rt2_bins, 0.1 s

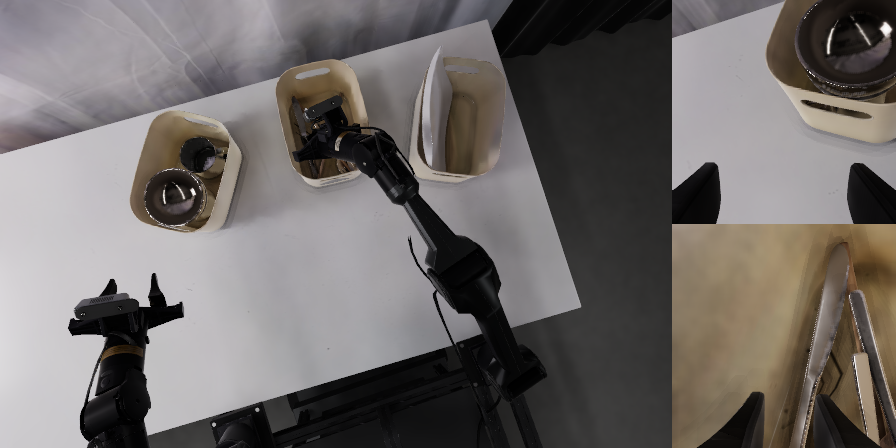R 595 -43 90, 49 44 -75, 25 -90 -37, 23. L 382 332 251, 74 7 -67, -15 -95 -27, 60. Camera 338 -24 918, 7 -2 -100, -28 -96 0

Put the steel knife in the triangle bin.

0 127 128 130 127 128 128 194 128 128 128 128 128 128 102
